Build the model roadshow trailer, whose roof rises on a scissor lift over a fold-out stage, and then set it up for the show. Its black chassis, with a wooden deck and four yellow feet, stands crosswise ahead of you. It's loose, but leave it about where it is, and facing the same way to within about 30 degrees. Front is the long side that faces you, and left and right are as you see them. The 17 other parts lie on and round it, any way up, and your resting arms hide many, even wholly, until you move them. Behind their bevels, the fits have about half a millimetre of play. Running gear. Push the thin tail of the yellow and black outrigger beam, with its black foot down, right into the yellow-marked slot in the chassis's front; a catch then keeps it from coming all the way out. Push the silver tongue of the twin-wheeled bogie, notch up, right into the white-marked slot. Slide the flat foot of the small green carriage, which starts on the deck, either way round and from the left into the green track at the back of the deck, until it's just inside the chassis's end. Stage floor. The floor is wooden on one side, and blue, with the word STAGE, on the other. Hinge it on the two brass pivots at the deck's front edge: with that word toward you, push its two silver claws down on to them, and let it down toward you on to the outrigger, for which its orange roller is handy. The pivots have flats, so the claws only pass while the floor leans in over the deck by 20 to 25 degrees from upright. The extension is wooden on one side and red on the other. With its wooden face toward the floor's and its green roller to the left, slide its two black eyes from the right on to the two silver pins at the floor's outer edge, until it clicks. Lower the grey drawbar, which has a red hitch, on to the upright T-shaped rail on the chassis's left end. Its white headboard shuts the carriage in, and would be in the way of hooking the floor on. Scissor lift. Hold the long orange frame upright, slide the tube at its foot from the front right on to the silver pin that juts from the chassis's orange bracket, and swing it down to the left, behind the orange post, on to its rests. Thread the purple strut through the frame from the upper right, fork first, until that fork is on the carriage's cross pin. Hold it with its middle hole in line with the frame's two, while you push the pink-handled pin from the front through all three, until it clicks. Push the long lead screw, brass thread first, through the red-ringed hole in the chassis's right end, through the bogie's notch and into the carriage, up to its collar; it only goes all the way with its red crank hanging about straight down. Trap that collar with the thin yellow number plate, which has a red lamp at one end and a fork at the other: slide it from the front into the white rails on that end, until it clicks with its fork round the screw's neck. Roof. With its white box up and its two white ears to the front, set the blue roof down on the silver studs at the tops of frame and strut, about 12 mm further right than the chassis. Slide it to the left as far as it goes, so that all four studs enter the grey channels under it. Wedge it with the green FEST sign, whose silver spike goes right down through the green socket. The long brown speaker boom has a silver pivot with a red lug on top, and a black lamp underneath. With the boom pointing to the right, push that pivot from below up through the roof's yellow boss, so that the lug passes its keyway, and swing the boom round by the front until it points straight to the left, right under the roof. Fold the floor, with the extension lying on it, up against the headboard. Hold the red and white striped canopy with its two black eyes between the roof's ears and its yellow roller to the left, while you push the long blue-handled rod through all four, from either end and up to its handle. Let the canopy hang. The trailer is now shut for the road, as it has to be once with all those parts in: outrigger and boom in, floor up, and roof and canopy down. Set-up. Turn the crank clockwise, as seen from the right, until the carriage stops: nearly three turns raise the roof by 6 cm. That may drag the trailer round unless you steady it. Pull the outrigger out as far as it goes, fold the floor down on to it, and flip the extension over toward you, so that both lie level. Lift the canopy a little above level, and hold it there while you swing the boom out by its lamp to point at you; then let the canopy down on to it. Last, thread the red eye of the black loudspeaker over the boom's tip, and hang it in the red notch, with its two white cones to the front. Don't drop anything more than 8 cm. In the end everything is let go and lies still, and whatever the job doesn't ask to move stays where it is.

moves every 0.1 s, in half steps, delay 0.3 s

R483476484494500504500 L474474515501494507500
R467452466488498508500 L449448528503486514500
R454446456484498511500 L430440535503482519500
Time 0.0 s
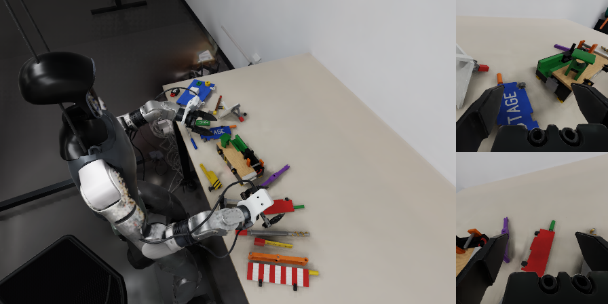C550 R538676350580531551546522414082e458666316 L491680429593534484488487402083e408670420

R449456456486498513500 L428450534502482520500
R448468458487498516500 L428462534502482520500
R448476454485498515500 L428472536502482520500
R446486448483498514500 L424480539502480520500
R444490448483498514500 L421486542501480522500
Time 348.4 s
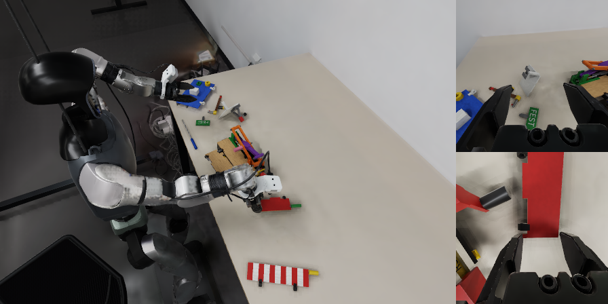C550 R526695356530595500510497401043e478648340 L474657448593533519520501402064e393619437

R514484504504502495490
R514482504504502495490
R511484505502500494490
R507490503
R506494502
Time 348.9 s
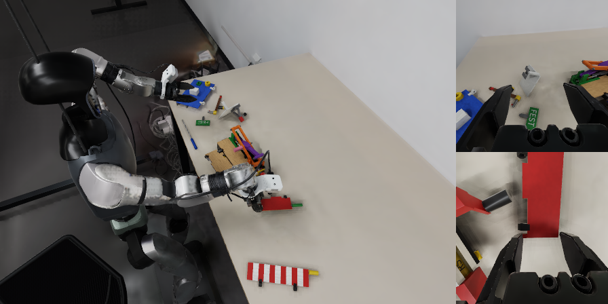C550 R527694356532595501509498400043e478648341 L474657448593533519520501402064e393619437

R502496501
hold
hold
hold
hold
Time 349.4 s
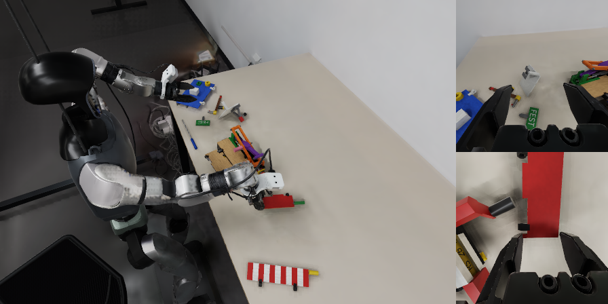C550 R528693357533594502509498400043e478648341 L474657448593533519520501402064e393619437

R521480492499500487490 L507502479493508497519
R544460484498500475490 L516504459483516495519
R550454480497500471490 L518504453481520494511
R551454478496500470490 L520506450478522495500
R554448480497498466490 L519508445476522494500
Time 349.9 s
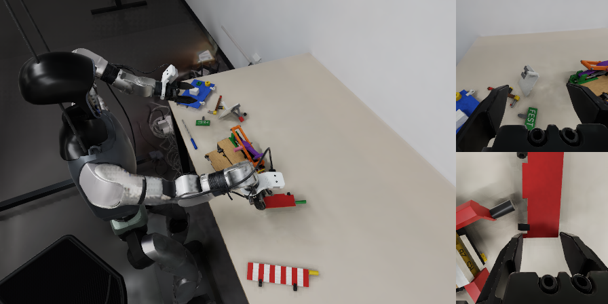C550 R531689356540592501509497400043e479647340 L475658446594532514516497401081e393620438

R550454476496500470490 L516508448478520495500
R548450479494498469490 L515508445479522493500
R547444483493494466490 L514510438477524492500
R539448484491494470490 L512510446479520493500
R537440490492492468490 L508514442476520494500
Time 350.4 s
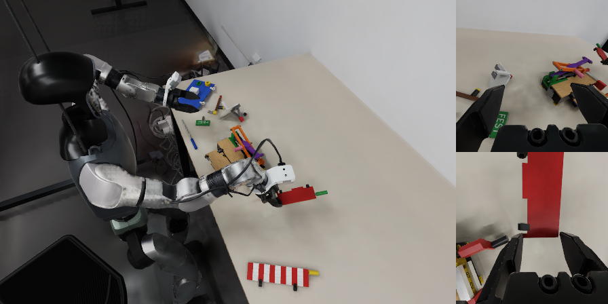C550 R542678352559581500509493401043e480646336 L478660435596529494500480402082e395626439

R535438494490490467490e504490471 L508516431475524493500
R532446492493492471490e504490471 L506514441478520495500
R523450508494486473490 L505514439478520495500
R520444513493482471490 L502516429475522493500
R517452505493486475490 L502512440479518493500
